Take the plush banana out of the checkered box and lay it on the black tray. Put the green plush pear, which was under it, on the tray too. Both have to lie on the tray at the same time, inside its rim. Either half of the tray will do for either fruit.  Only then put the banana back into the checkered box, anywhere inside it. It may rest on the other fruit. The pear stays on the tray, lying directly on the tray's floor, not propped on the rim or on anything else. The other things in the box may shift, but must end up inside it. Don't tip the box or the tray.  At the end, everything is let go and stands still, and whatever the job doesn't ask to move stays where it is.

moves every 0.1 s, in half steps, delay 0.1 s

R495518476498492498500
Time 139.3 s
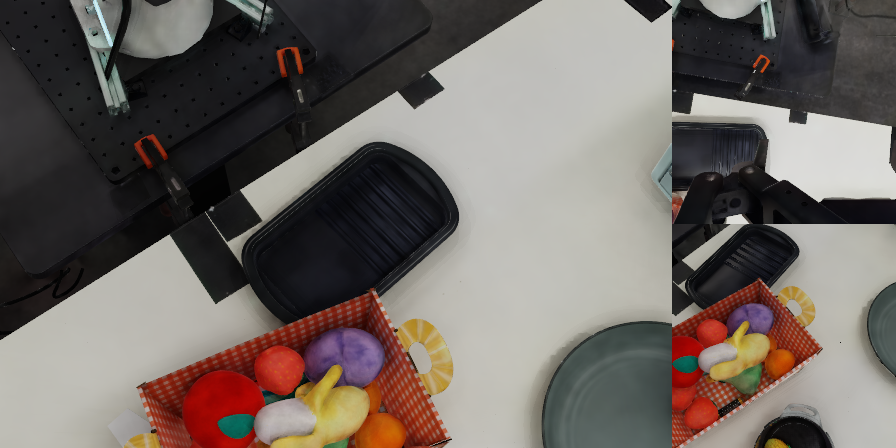C566 R504659393499592539568472568088e423588452

R492534452494484496500
R488542440492482496500
R486550428492480496500
R485554419492476496500
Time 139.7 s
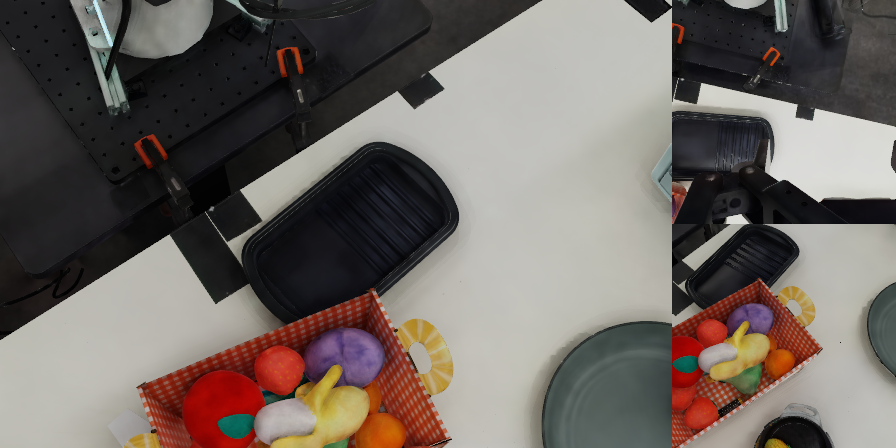C566 R503663388498593537564473572088e425587450

R485556413490474496500
R488542434492480496500
R488542434492480496500
R486544428492476494500
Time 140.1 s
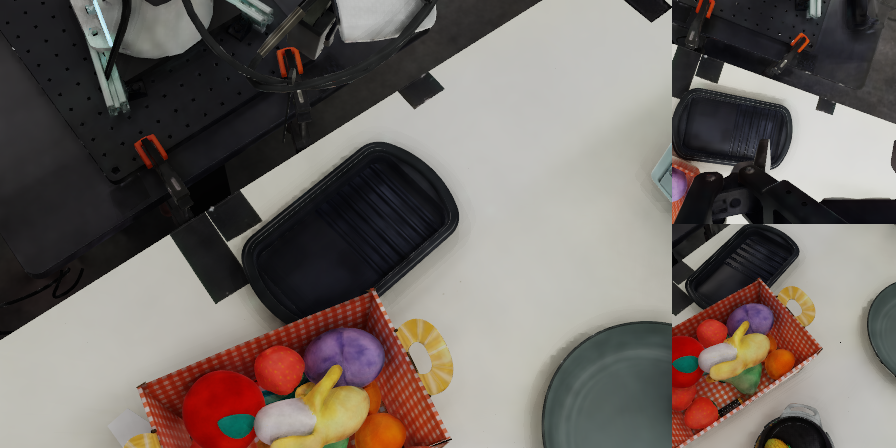C566 R502670378496594534555474579088e428585445

R483550417490474494500
R486540434492480496500
R486544432492480496500
R486546428490476496500
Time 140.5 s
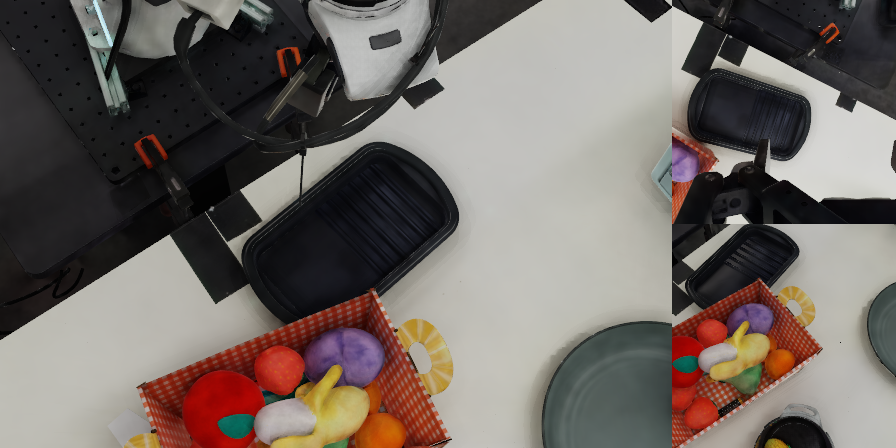C566 R500677368495595530547476585088e431584440

R483552415490474494500
R484540433492480496500
R484542431492480496500
R484544425490476496500
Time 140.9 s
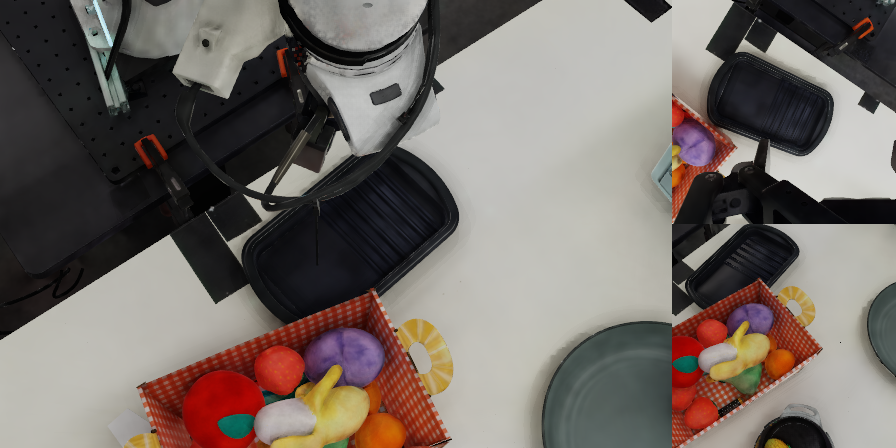C566 R498684359495596526537478590088e435583435

R483548413488474496500
R484538431492480498500
R484540427492480498495
R485542421492476496495
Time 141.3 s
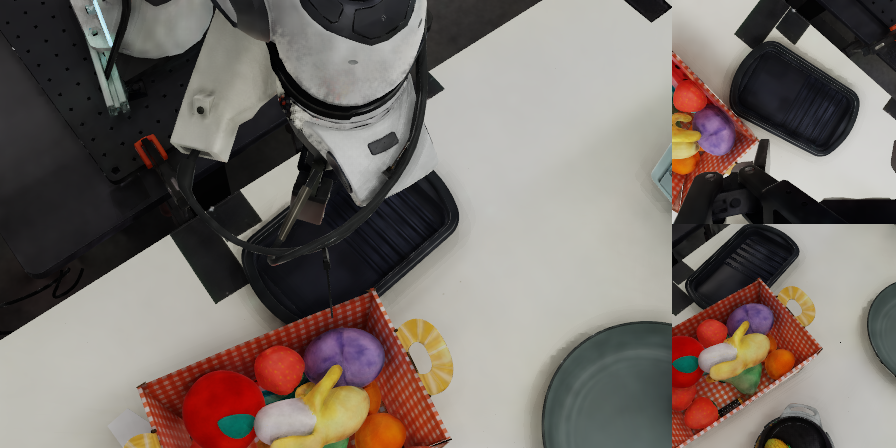C566 R496690350494597522527481594088e438583430

R483546407490474496500
R484534423492480496500
R485538421492478498500
R487540416490476498500
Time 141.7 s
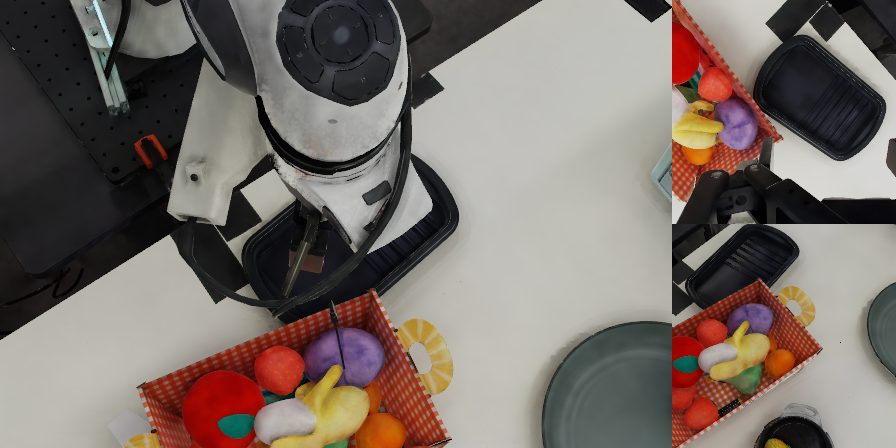C566 R495697341495598518517483597083e443583425

R485546407488474496500
R486534424490480498500
R485538421492478498500
R485540415490476498500
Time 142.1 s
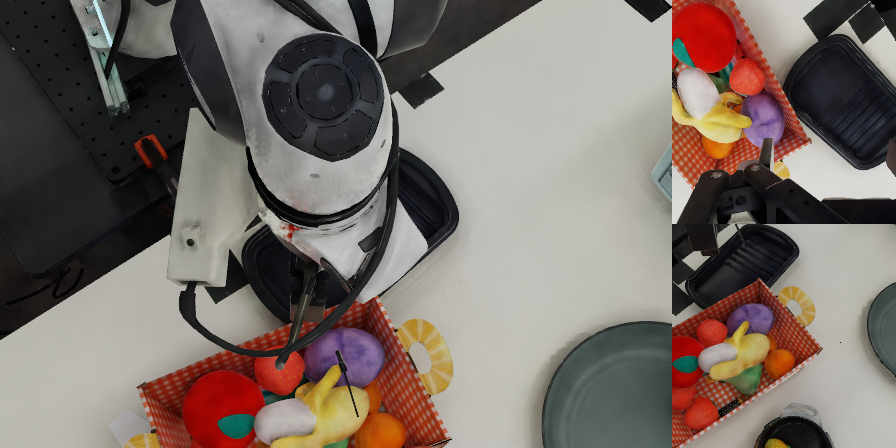C566 R493704332496599513507487599083e447584419

R485546405490474496500
R486536424492480496500
R489540422492480496500
R491542418492478494500
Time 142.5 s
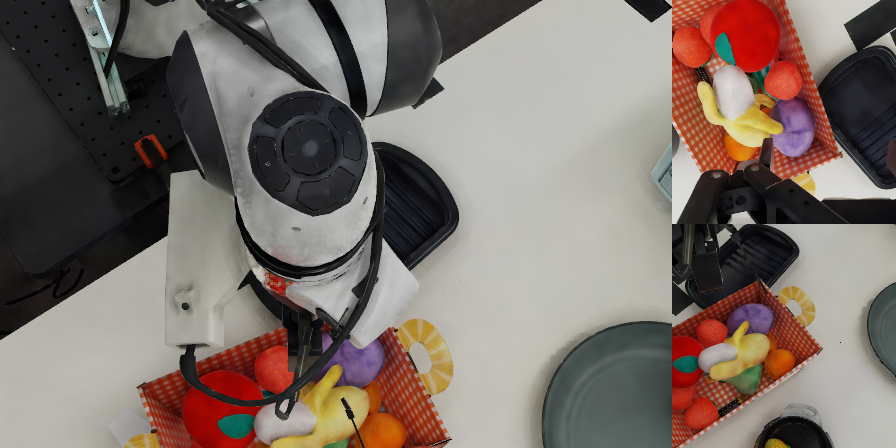C566 R490710322495600509496491600083e452585412

R493544414492476494500
R492536426494482494500
R494534430494484494500
R496528436494484494500
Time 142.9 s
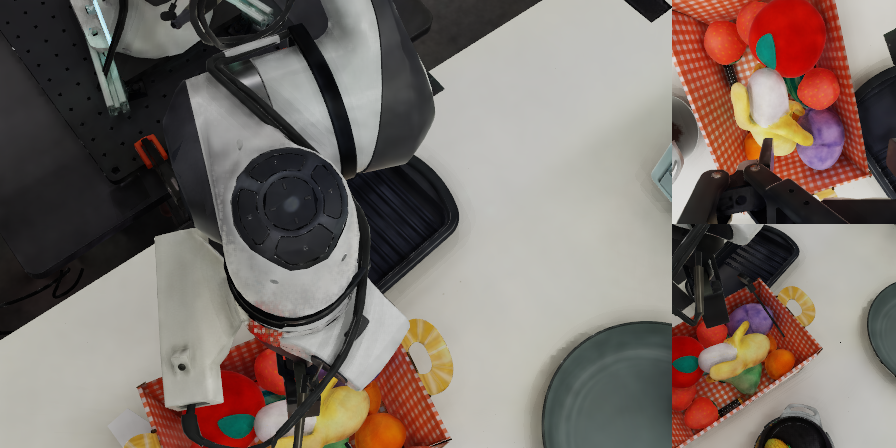C566 R489716313497600505486494599083e457588406

R496524442494486496500
R498520448494488496500
R498516454494490496500
R499512458494490496500
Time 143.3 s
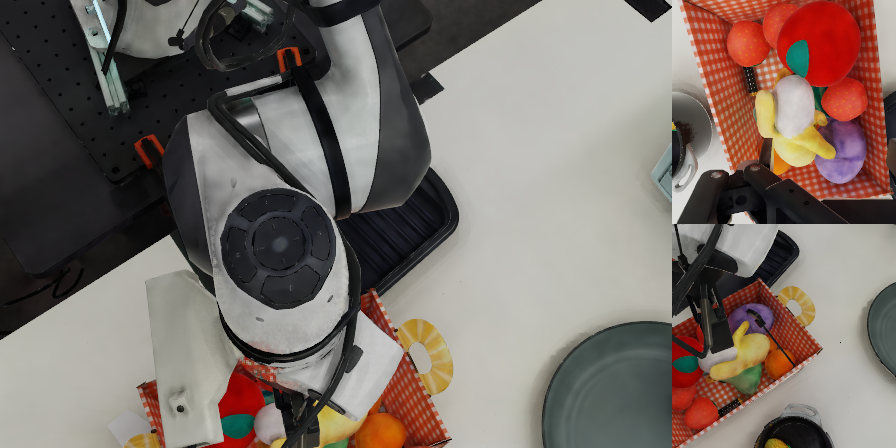C566 R488720308497600503480496598083e460590401

R499510462496492496500
R501508464496492496500
R501508464496494494500
R501508466496494494500
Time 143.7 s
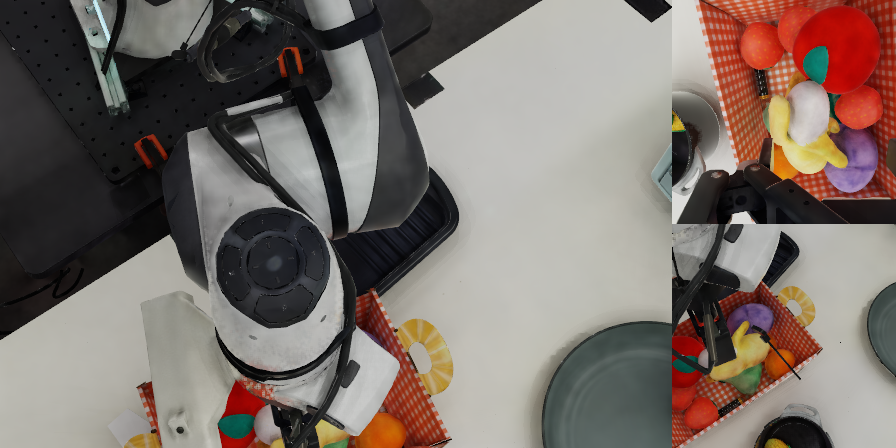C566 R487722305498600502477497597083e461591399

R501506470496494496500
R503502476496496496500
R505498480
R507496484
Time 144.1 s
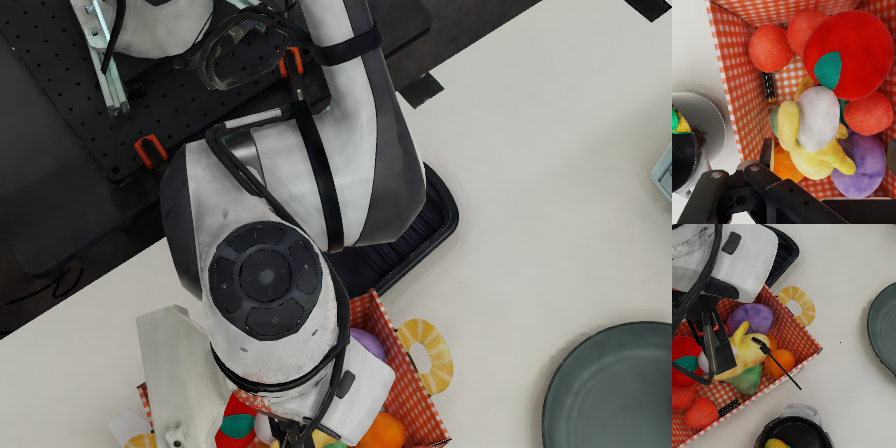C566 R487724302498600501475498597083e462592397

R507496484
R507496484
R504498486
R502498490
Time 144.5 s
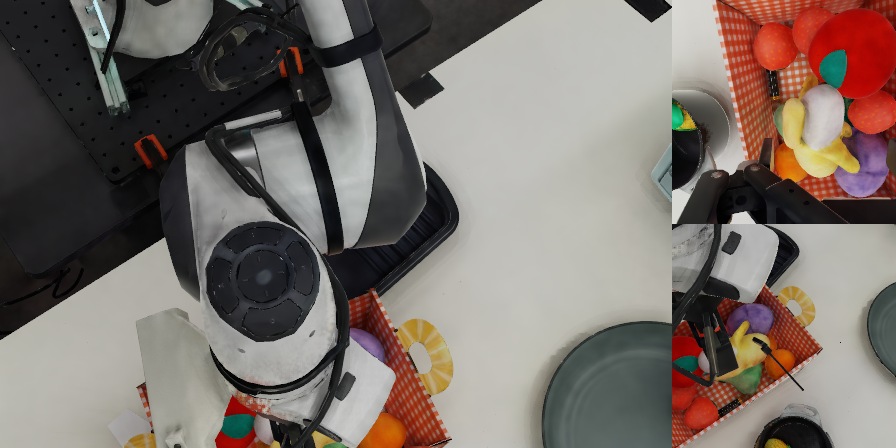C566 R487723301499600500475500597083e462593397

R500500496
hold
hold
hold
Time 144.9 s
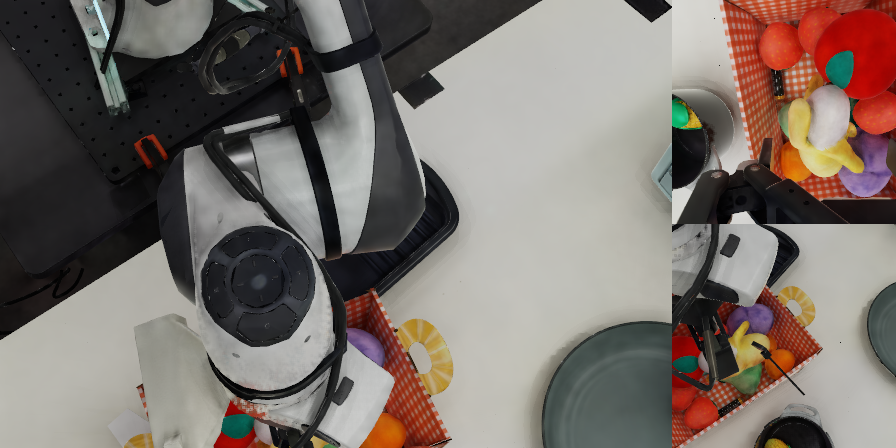C566 R487723300500600500474500597083e462593396

R500530502500500500494
R500560502500500500494
R500566502500500502495
R496582506
R496588506
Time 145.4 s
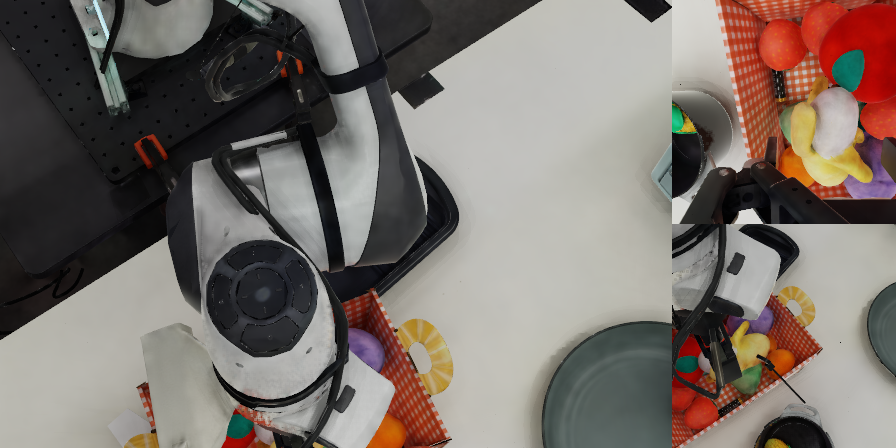C566 R488730300500600500474500597077e464595393

R498582506
R496576506
R496558504
R498540502
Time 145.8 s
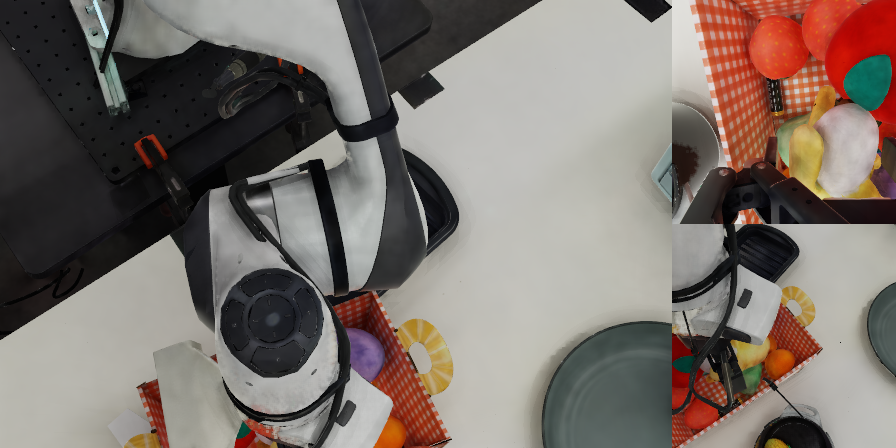C566 R488742300499600500475500597077e468600388

R500520500
R500506500
hold
R500496500
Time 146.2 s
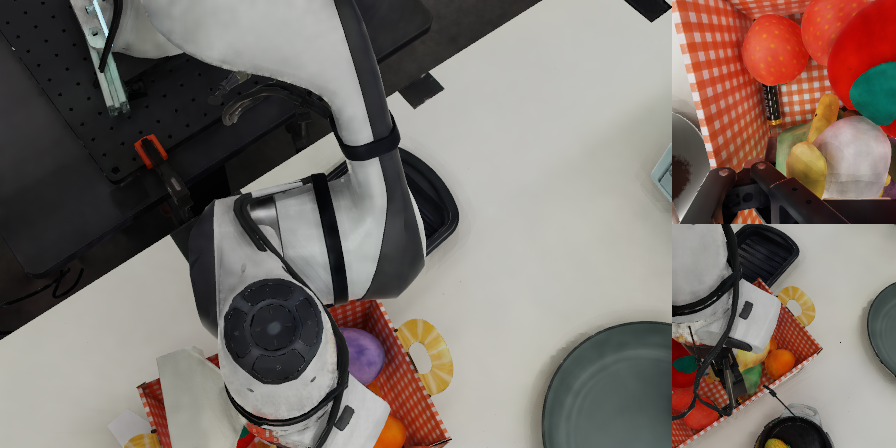C566 R487746301499600500475500597077e470602385

R500496500500500498460
R502496500500500498460
R500496500500500500460
R500496502500500500460
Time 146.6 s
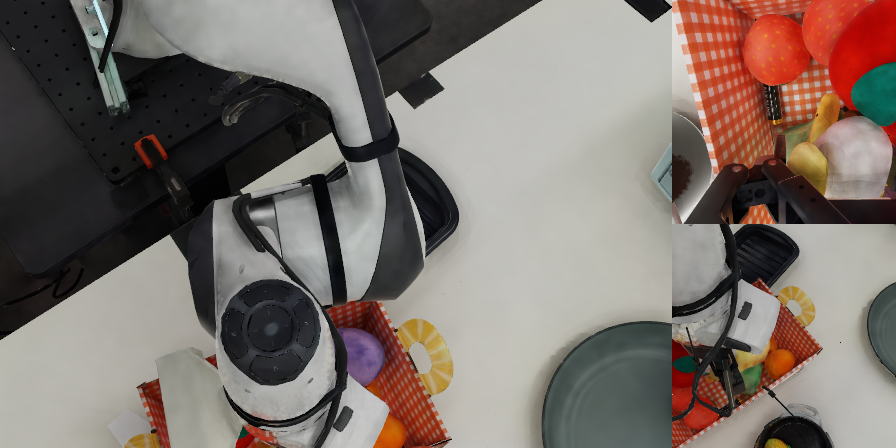C566 R487746300500600500475500597061e469602385

R500496502500500500460
R500498504502500500460
R500498504502500500460
R500498504502500500460
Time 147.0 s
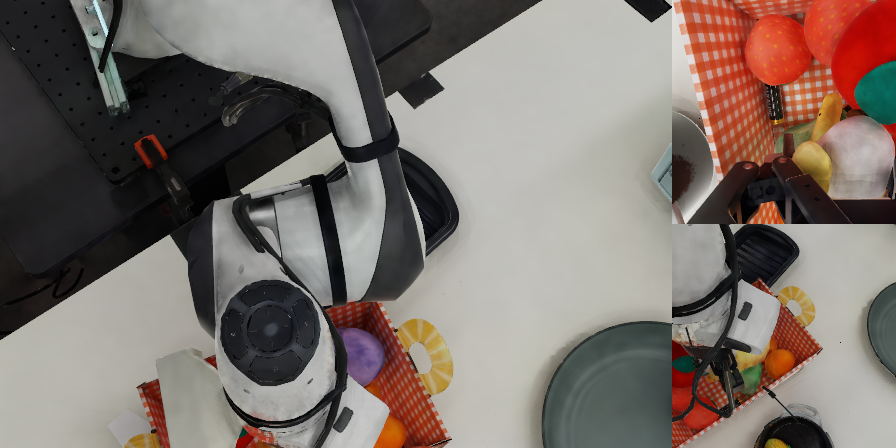C566 R487746300500600500475500597055e469602385

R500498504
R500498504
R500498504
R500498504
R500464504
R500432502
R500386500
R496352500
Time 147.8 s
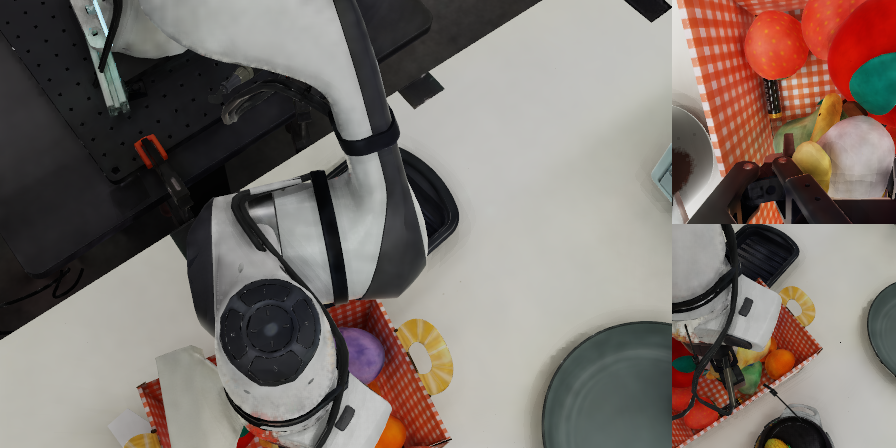C566 R488742301501600501474499597054e468600387

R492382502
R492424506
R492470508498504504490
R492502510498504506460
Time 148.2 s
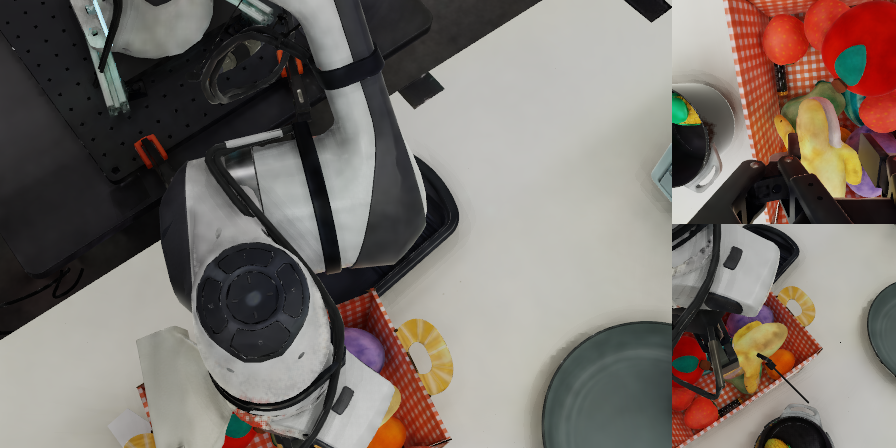C566 R489725299503600501473500596045e462594395

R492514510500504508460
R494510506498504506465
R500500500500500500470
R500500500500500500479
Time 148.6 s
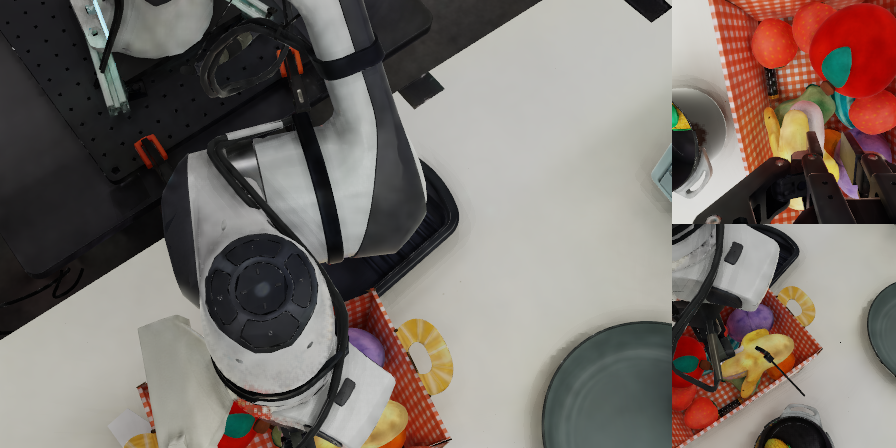C566 R488726302500600502474498597021e462593396

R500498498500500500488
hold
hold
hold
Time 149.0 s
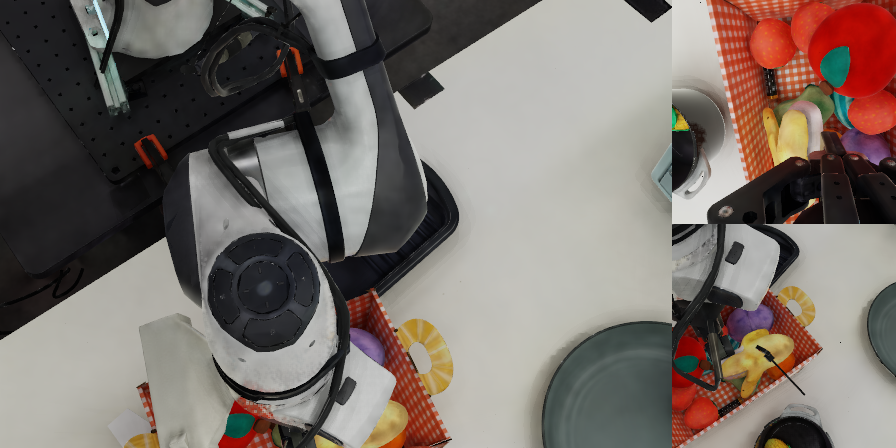C566 R488726302500600502474498597000e463593396

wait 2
R508498498500498500514
R516498501500496500512
R526498501498494500524
R534498501498492500516
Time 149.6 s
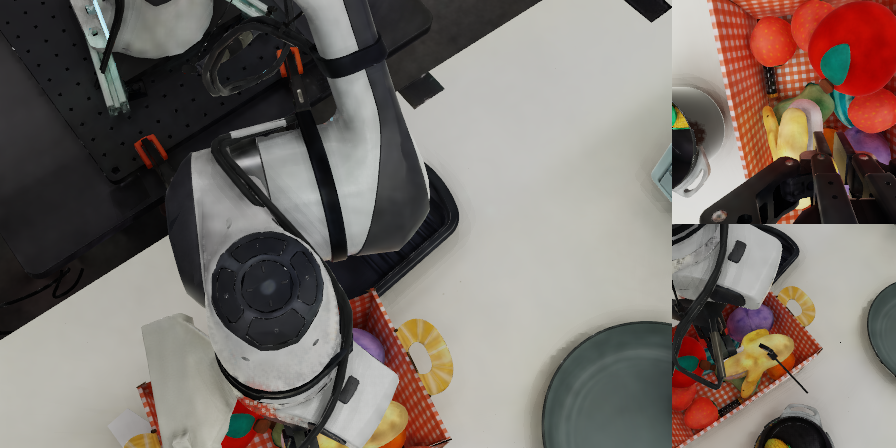C566 R488726302500600502474498596012e463593396

R538498501498492498529
R540498499498492498521
R540498497498490498528
R540498495498490498519
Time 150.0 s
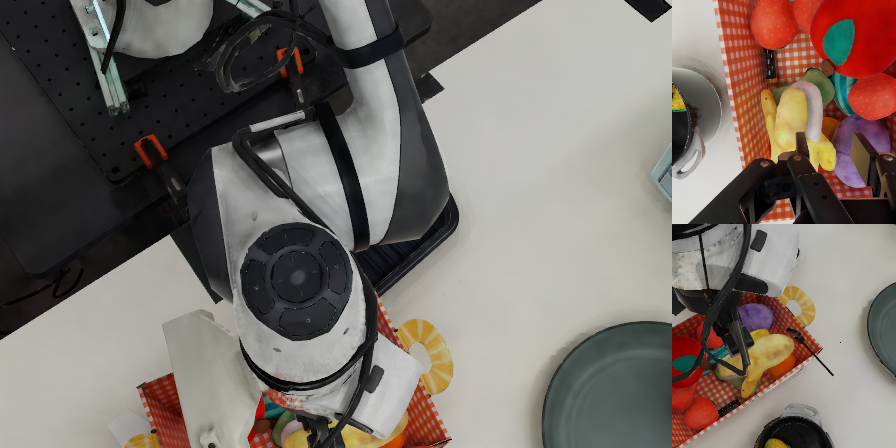C566 R493726304500600502470498595040e464593396

R530498493498492498515
R528500493498492500525
R526500491498494500517
R528502491498494500515
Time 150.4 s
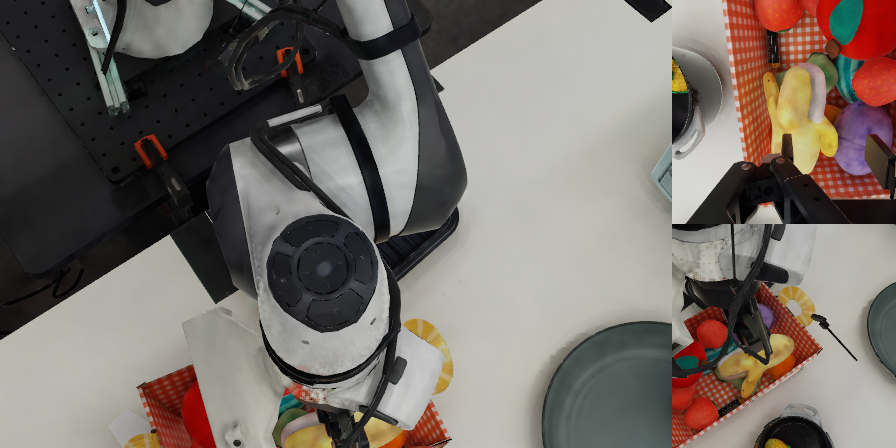C566 R497725305500600501467499594060e465593397

R524502491498494500508
R522504491498494500515
R522504491498496500515
R526504491498494498513
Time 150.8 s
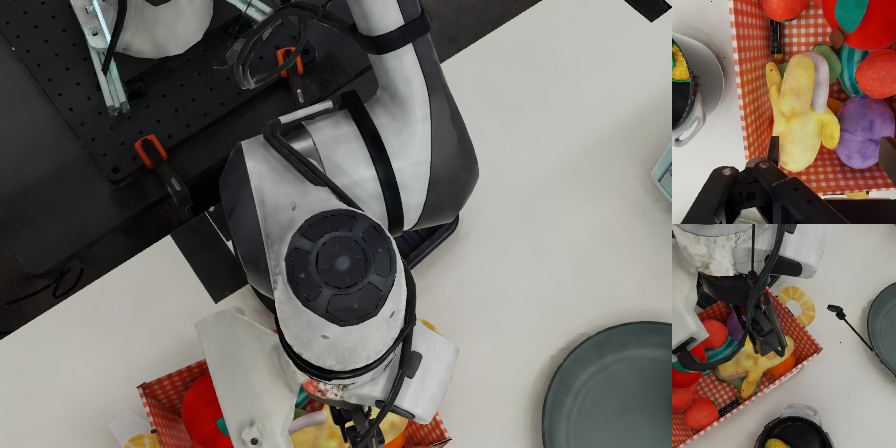C566 R499725305500600501465499594078e465594397

R524502489
R520502489
R514504488
R512504488
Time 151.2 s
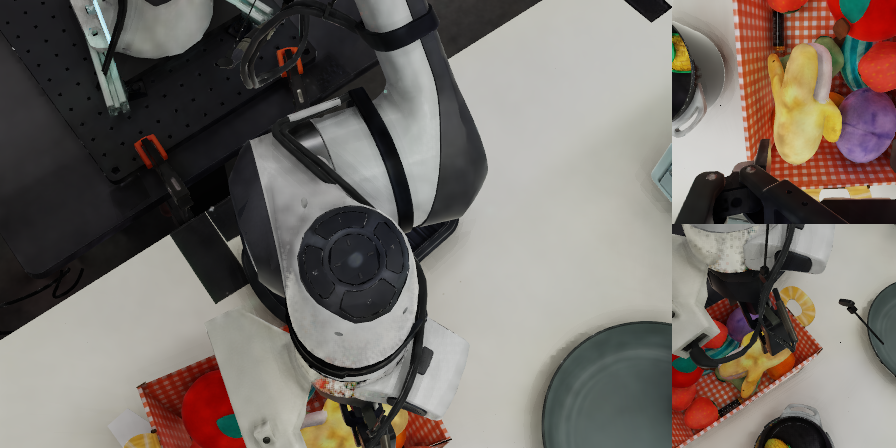C566 R501725305500600501463499593087e466594397

R510504488
R510504488
R506504490
R502502494
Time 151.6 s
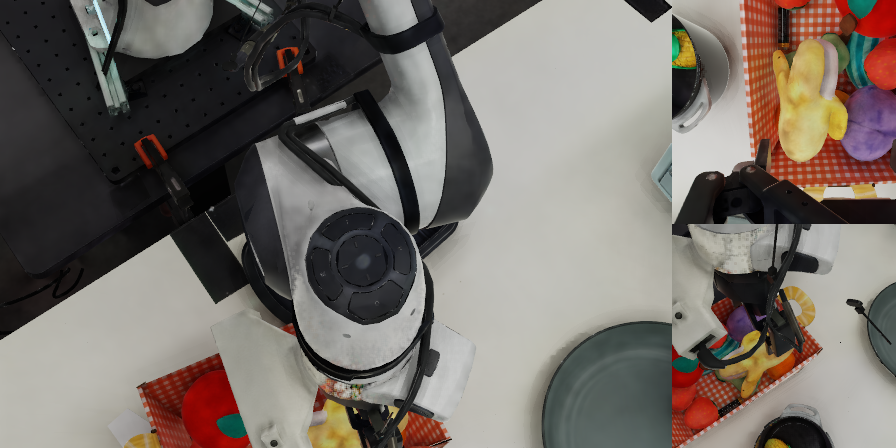C566 R503725304500600500463500593087e466594396

hold
hold
hold
hold
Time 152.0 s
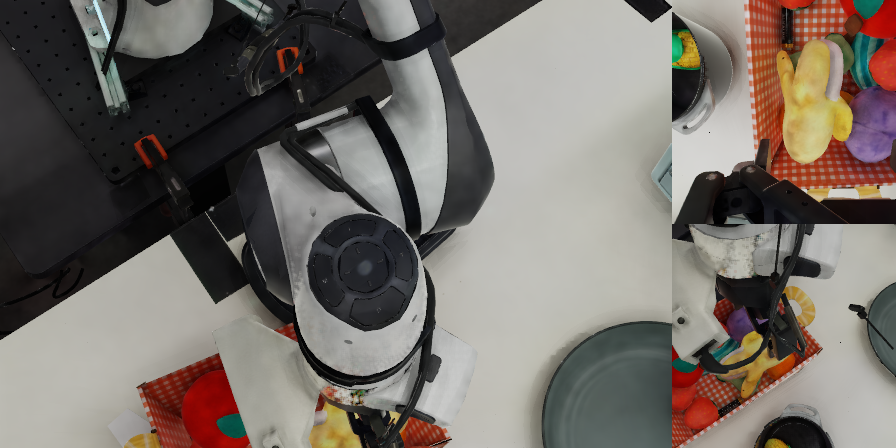C566 R503726304500600500463500593087e467595396

hold
R502498504
hold
hold
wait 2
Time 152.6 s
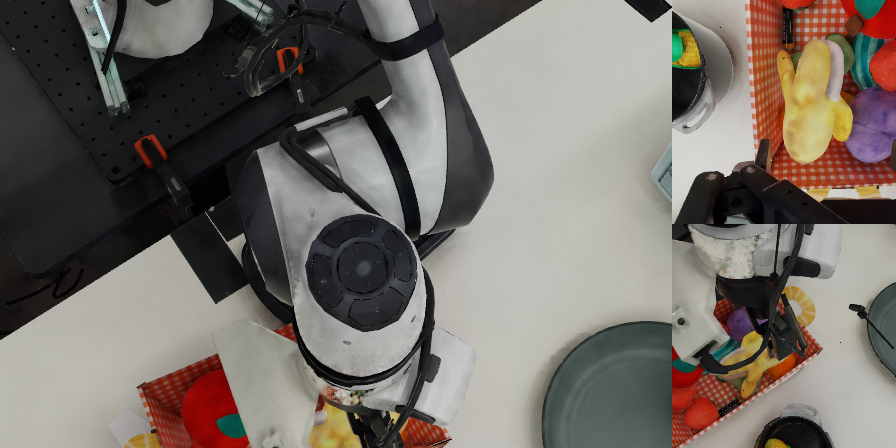C566 R503726304500600500462500593087e466595395

R482522493500492500489
R467544483500484500489
R461552481500482500491
R466576485500488502500
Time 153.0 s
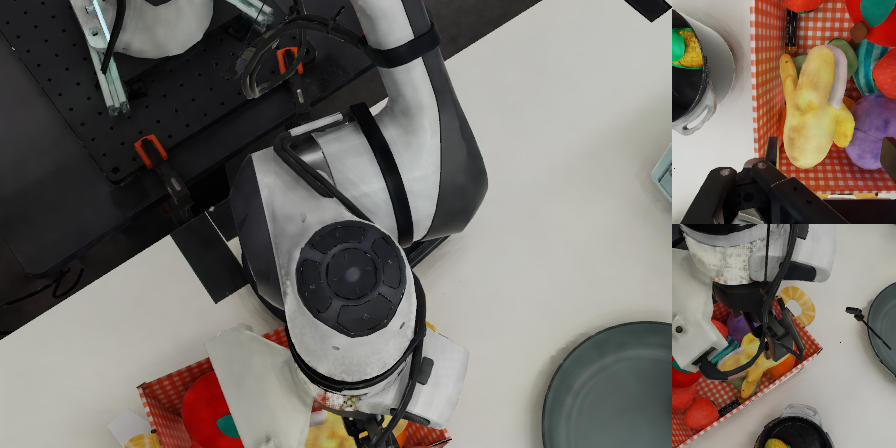C566 R501728302501600500458500591076e467595394

R480592491500494502500
R494576498
R500572500
R502566500
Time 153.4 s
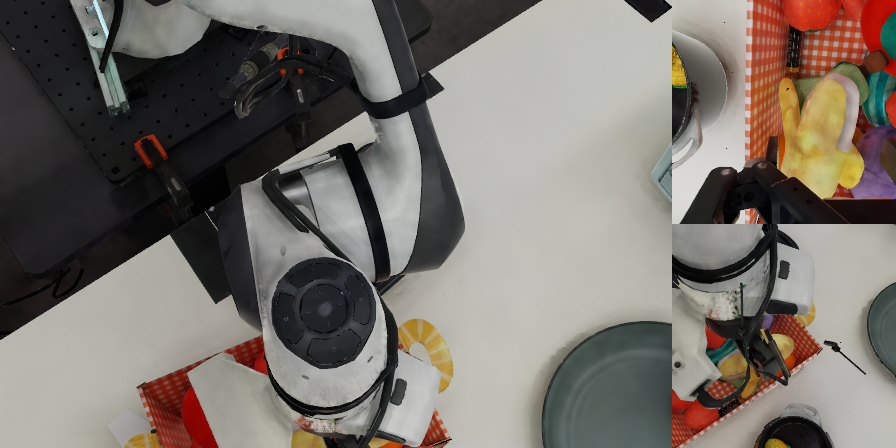C566 R497738301500600500455500589076e469599389

R502554498
R500546496
R500532494
R500518494
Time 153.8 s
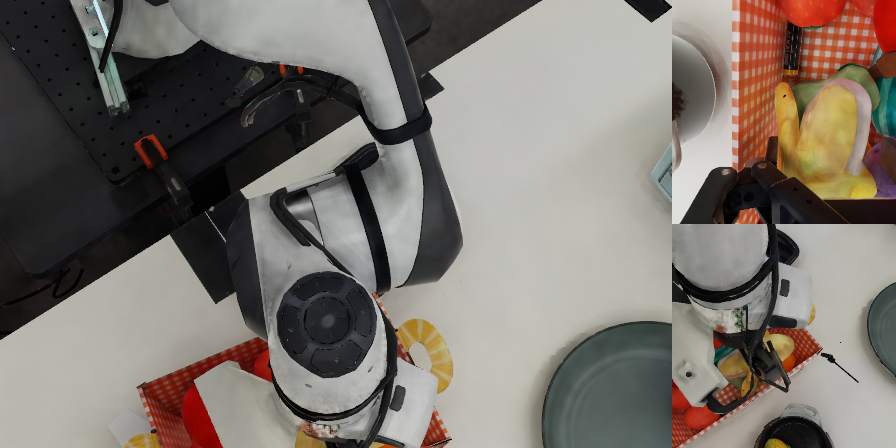C566 R497746302500600500455500589076e471602386

R500510492
R502506492
R502506494500500500460
R502506494500500500460
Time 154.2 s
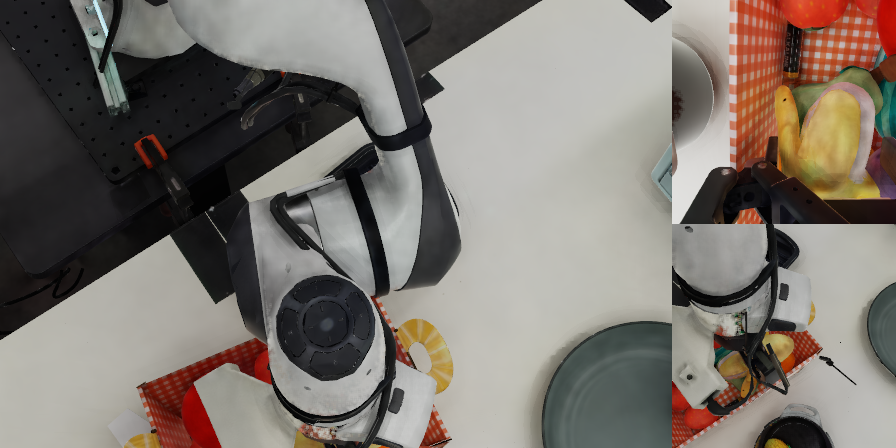C566 R497747301500600500455500589075e471603385

R502506496500500500460
R500506496500500500460
R498506500500500500460
R498504500500500500460
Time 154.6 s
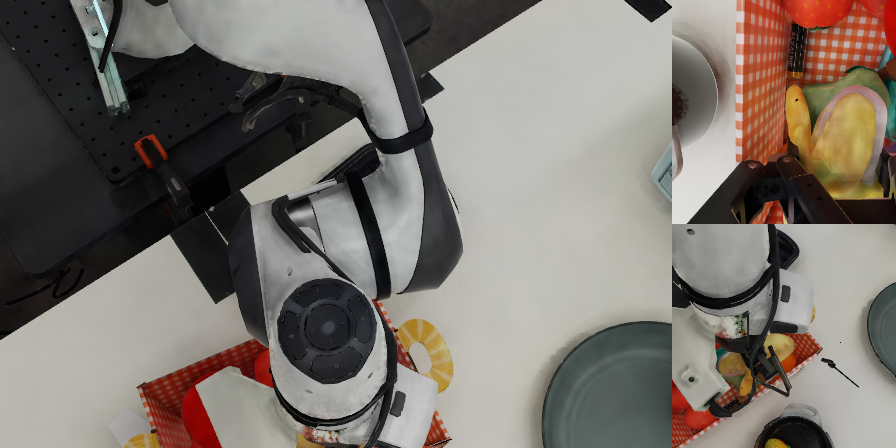C566 R497747301500600500455500589050e471604384

R498504502500500500460
R498502502500500500460
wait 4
R500468502
R500434502
R500388502
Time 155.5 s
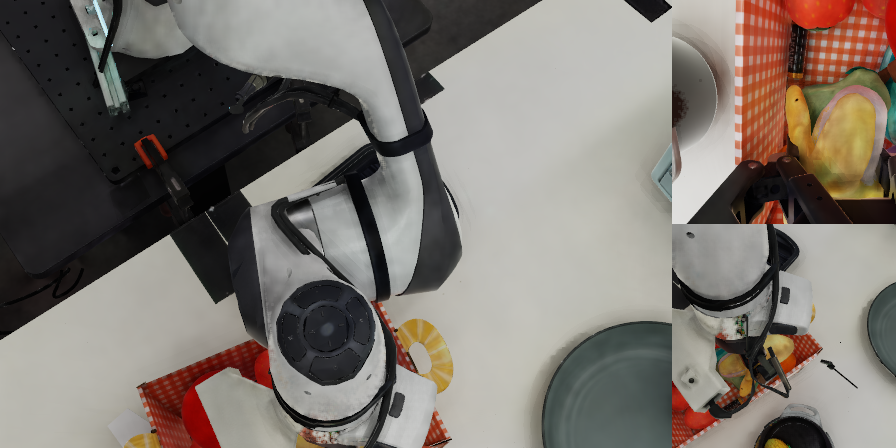C566 R497747300501600500455501589050e471603385

R498346504
R494366508
R492404512
R489448518502502506490
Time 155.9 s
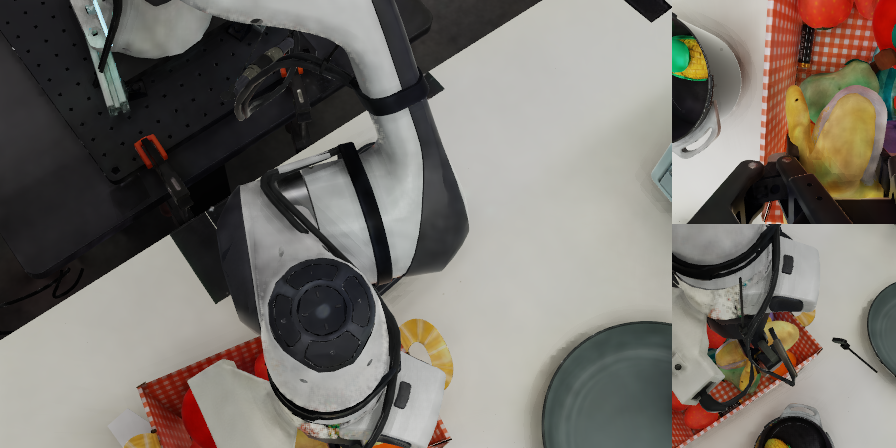C566 R499732299503600499453502588050e467598390

R487480520504504506490
R487492520504504508490
R489492518502504506490
R494490512
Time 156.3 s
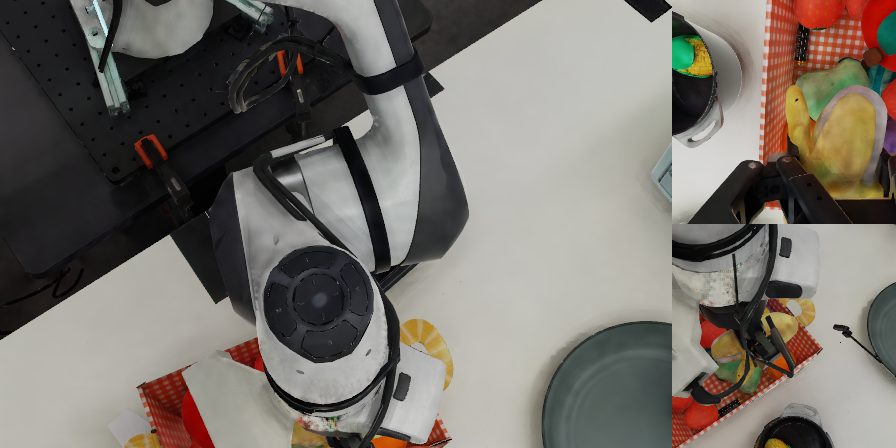C566 R498729299502600500454501589050e466596392

R498488510
R498488508
R498490504
R498494502
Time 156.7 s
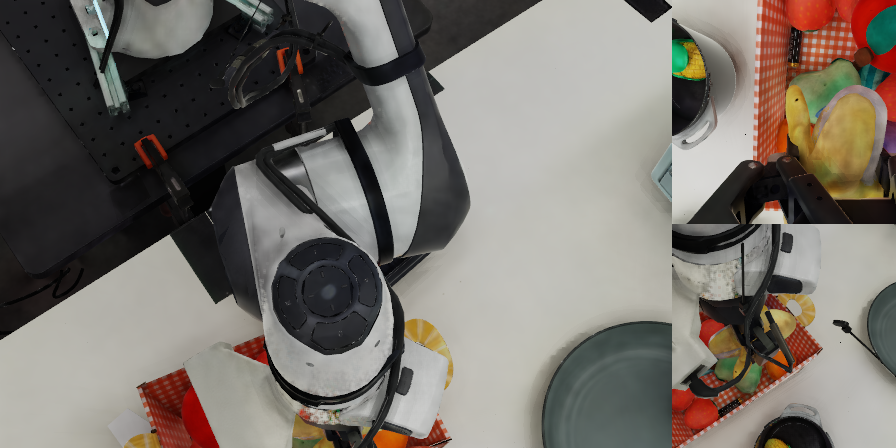C566 R497728301500600500455500589050e466595393

hold
hold
hold
hold
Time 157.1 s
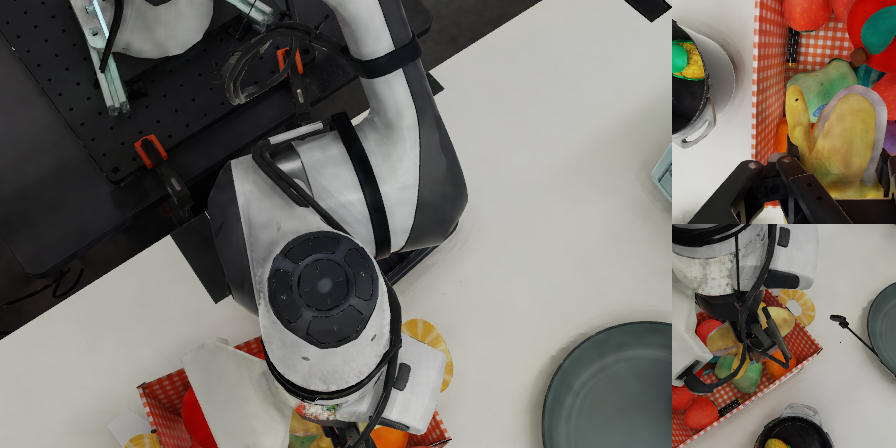C566 R497727301500600500455500589050e465595395

R502502496
R502502496
R502502496
R502502496
R502502496
R502502496
R507496526
R512490554
R516486569500502500490
R517480587
R517476595
R517476603496506498490
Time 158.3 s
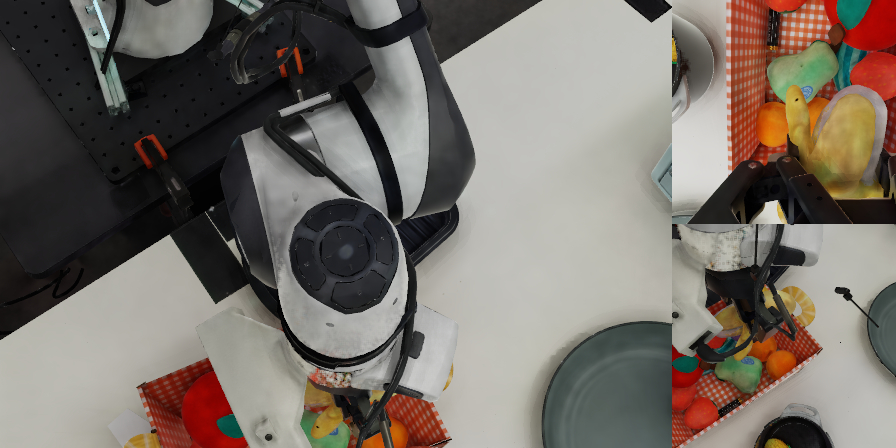C566 R500727310499600502455498589050e464593398

R511480580496506498490
R511484582496504498490
R511488586496504496490
R513492594496504496490
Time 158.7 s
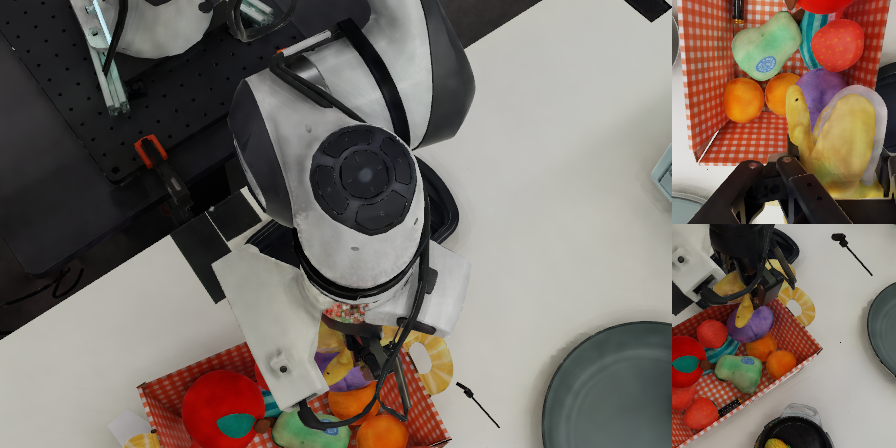C566 R502725322498600502456498590050e460589406

R512492576496504496490
R511490580496504498490
R513490582496506498490
R515490593496506498490
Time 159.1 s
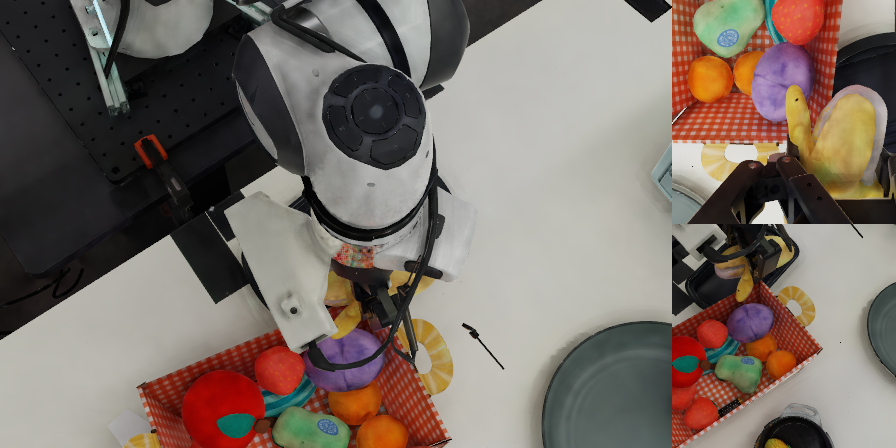C566 R504725333498600502457498590050e457586411

R514492574496504496490
R512494576496504496490
R511498580496504496490
R513502590496504496490
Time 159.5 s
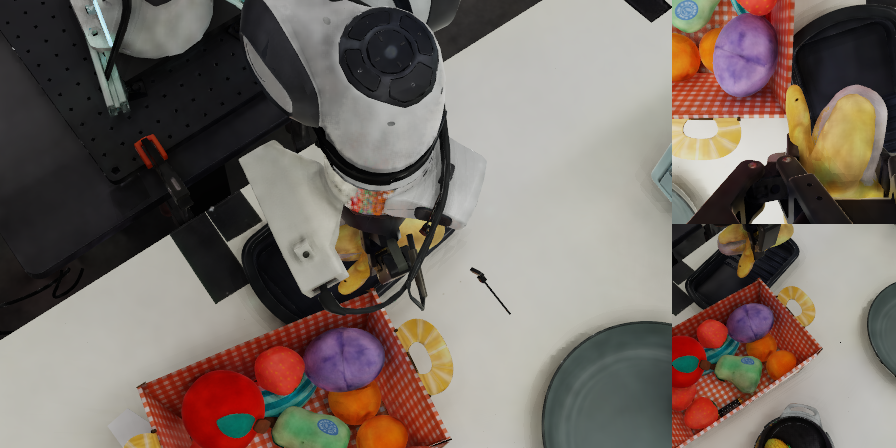C566 R506725345498600502458497591050e454585417

R512500572494504496490
R512516568494504496490
R510532566494506496490
R512546568496506498490
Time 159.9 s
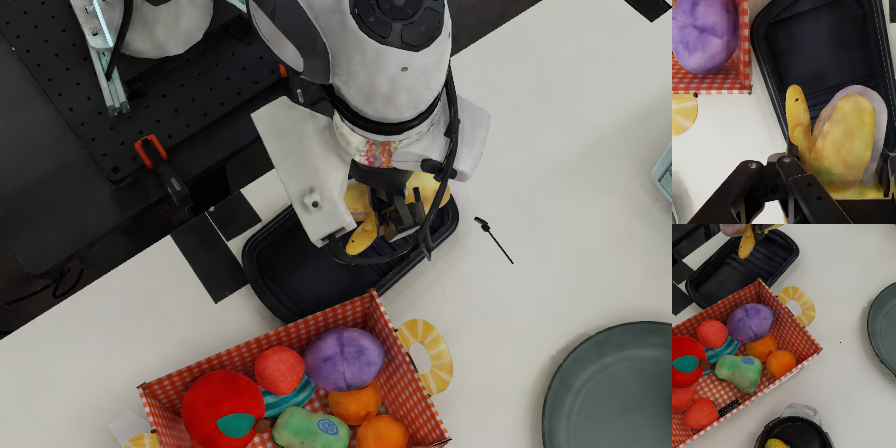C566 R509727356499600501459498591050e451584421

R508568550498506498490
R507584528498506498490
R504594508498506498490
R504582500500506500490
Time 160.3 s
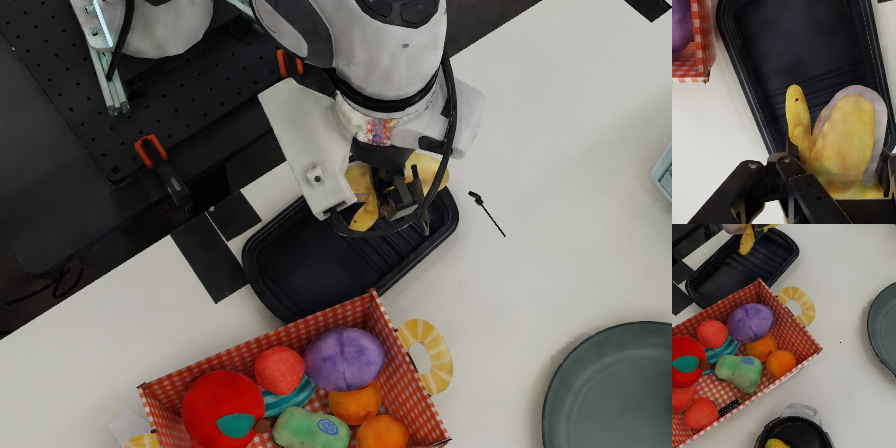C566 R509734363500600500460499592050e454584420

R506574498
R508564496
R514554494
R514548492
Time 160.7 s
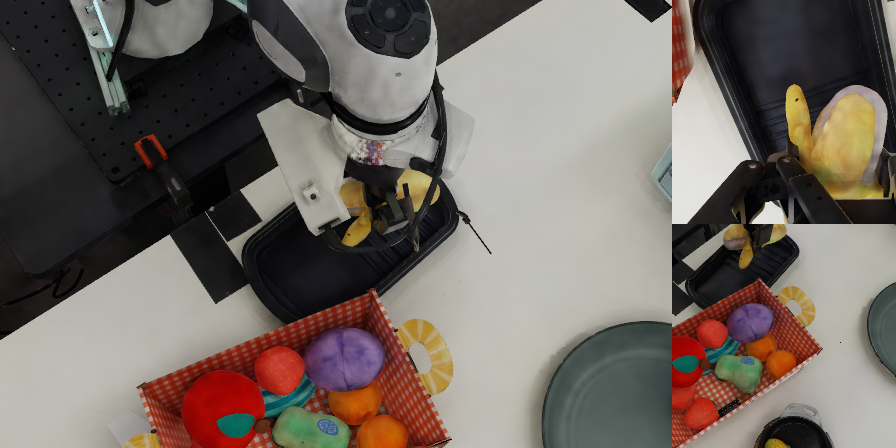C566 R508745364499600500461499592050e463587412

R514542492
R514536492
R512530492
R512528490
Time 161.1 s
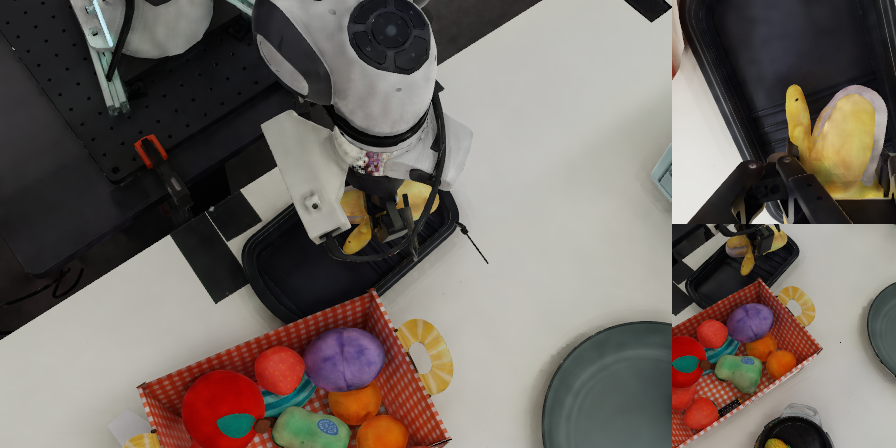C566 R508751365498600501462499592050e468590408

R510526490
R510526490
R508520490
R508516490
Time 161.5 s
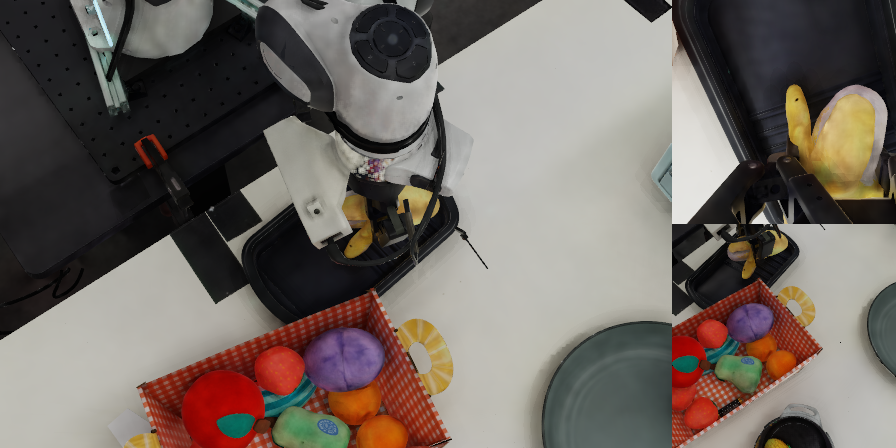C566 R509753365498600501462499592050e470591406

R508510490
R508506490
R508506490
R506504492
